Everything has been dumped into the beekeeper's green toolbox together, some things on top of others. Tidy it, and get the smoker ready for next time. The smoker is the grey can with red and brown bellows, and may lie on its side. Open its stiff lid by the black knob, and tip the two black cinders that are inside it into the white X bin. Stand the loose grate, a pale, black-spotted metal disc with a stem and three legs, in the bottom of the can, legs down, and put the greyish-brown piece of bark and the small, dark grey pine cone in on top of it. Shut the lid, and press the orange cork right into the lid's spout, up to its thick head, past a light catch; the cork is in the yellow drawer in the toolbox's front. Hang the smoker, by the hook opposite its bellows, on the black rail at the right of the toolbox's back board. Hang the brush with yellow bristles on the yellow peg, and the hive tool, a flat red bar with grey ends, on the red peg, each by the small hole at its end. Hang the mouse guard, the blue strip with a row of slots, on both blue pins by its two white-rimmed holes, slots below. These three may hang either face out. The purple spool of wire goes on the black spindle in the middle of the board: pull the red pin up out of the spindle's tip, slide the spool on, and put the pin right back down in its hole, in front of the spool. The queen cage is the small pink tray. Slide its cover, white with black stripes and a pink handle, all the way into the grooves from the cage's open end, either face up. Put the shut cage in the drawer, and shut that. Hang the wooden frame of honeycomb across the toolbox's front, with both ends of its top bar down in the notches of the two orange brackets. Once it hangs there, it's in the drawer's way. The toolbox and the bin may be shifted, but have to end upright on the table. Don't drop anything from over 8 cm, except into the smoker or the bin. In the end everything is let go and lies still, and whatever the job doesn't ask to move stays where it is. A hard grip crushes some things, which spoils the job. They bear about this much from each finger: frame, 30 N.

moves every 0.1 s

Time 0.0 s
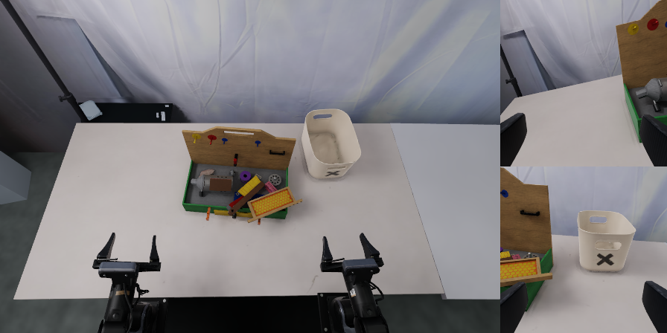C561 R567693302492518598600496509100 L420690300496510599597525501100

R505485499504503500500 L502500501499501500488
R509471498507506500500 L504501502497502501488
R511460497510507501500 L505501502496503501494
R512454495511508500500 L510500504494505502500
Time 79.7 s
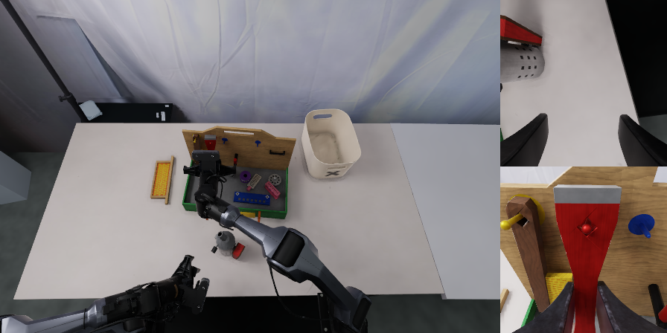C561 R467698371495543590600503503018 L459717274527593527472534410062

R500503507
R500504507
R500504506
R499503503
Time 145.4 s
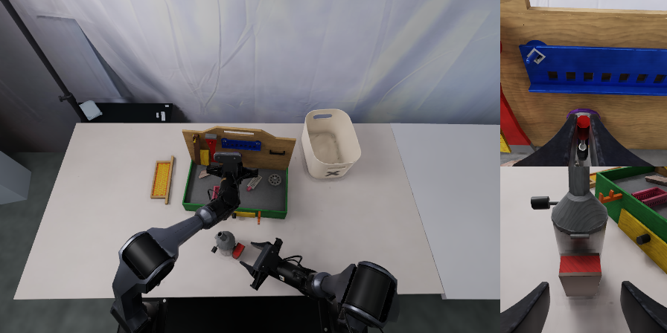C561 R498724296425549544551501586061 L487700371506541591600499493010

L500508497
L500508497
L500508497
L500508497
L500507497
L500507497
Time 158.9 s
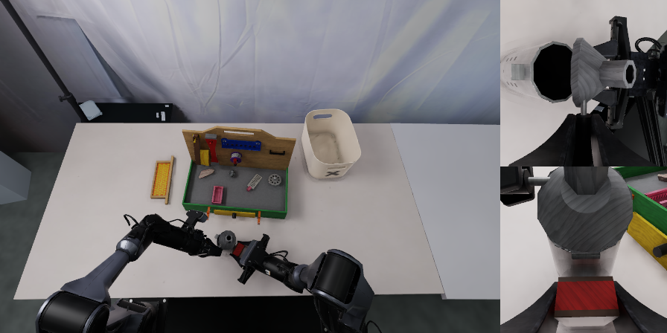C561 R489730300424548543550501587040 L477711295571570490563431465014

L518490489
L517494490
L515497491
L512499493
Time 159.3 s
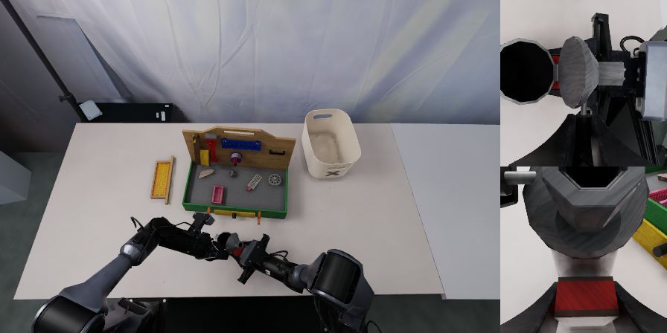C561 R489730300424548543550501587040 L483708291572569490562430465014

L510500494
L508501495
L508502495
L507502496
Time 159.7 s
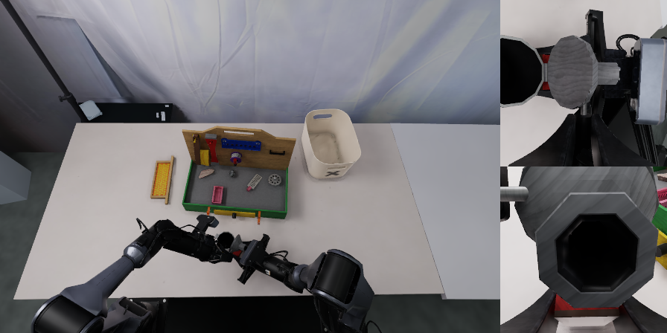C561 R489730300424548543550502587040 L485708290572569489562430465014

L506502496
L506502496
L504501497
L502501498
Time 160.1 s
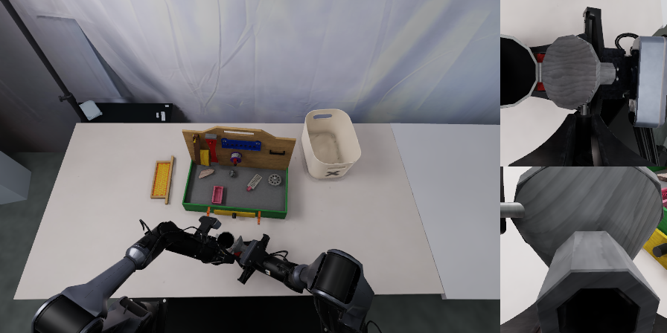C561 R489730300424548543550502587040 L487709289571569490563430465014

hold
L502500499
hold
hold
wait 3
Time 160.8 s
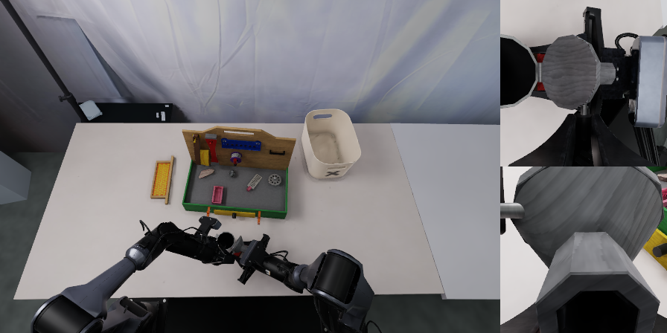C561 R489730300424548543550501587040 L487709289571569490563430465014

hold
hold
hold
L500500500499500499521
L500500500500500499521
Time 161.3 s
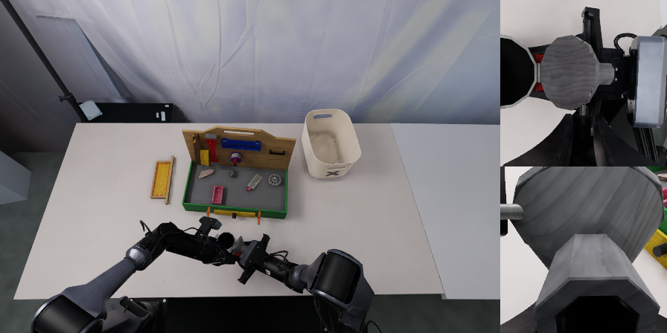C561 R489730300424548543550501587040 L488709289572568490562430465025

L500500500500500499516
L497502500
L497503500
L497502500
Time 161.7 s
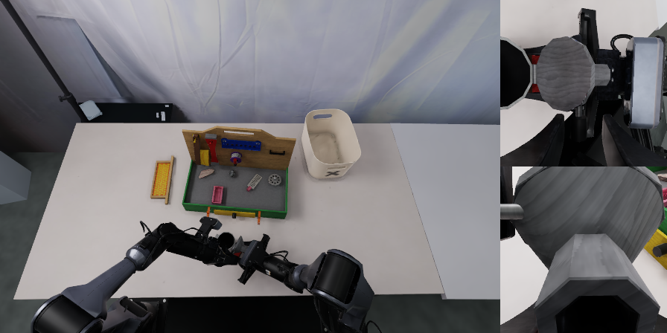C561 R489730300424548543550501587040 L488708289573568490561429465033

L498502500
L495498501
L491494501
R500494500 L481487502
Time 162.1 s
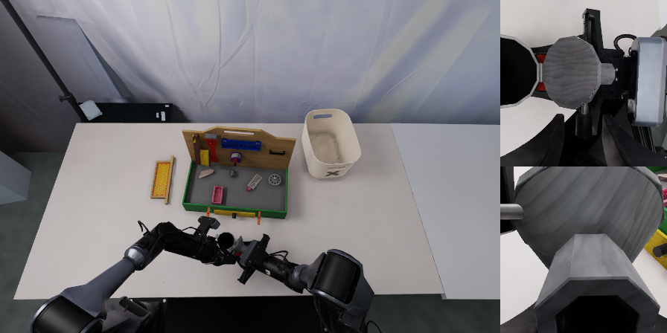C561 R489730300424548543550501587040 L486708289572568490562429466033

R500489500 L473481502
R502477500 L465483503502499502500
R504465501 L460487504504498503500
R502466502501500503490 L470492502503498503500
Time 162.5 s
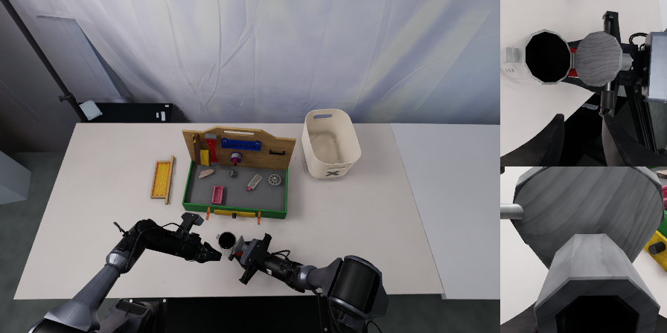C561 R491726300426553542550501587040 L474704291571570494564431466033

R509462504502502505490 L484495509504498505491
R517459506502503505490 L494496515505499507491
R521459506502503504490 L497495521505498508494
R527464506503505502490 L507495529506498509500
